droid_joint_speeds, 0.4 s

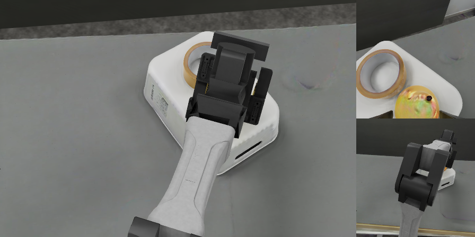R joints -46 109 90 -25 0 0, 352 -361 138, 50 -52 -69, -72 -69 0, 74. Camera -12 -54 968, 41 -22 -89, -48 -88 0

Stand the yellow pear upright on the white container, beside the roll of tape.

[0.00, -0.02, 0.23, -0.41, -0.01, 0.01, 0.00]
